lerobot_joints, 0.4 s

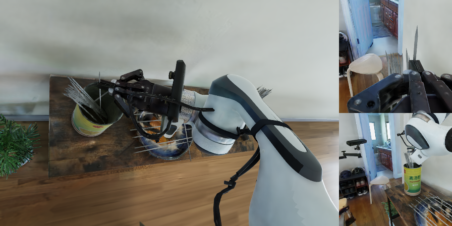R joints -11 16 -4 -117 84 101 48, 625 93 313, 30 93 -22, 95 -31 -3, 3. Camera 447 197 769, 20 -51 -84, -12 -86 49
{"j1.pos": -10.5, "j2.pos": 16.4, "j3.pos": -3.8, "j4.pos": -117.5, "j5.pos": 84.0, "j6.pos": 101.0, "j7.pos": 47.9, "grip.pos": 4}

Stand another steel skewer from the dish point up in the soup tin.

{"j1.pos": -11.1, "j2.pos": 18.3, "j3.pos": -4.0, "j4.pos": -117.8, "j5.pos": 84.3, "j6.pos": 100.3, "j7.pos": 43.9, "grip.pos": 0}
